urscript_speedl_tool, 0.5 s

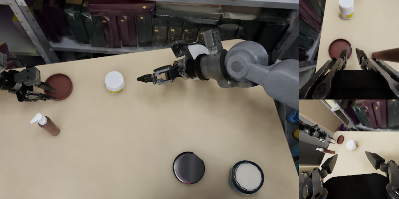R -8 805 395, -80 58 16, 54 59 60, 88. L -301 874 363, 55 83 9, 17 0 -99, 28. Camera 928, 0 93 37, 100 0 0

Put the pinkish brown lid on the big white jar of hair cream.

speedl(in_tool([0.001, 0.001, -0.012, 0.07, 0.00, 0.01]), a=5) # right
rq_move(1) # right
speedl(in_tool([-0.023, 0.005, -0.011, 0.00, -0.07, -0.01]), a=5) # left
rq_move(179) # left
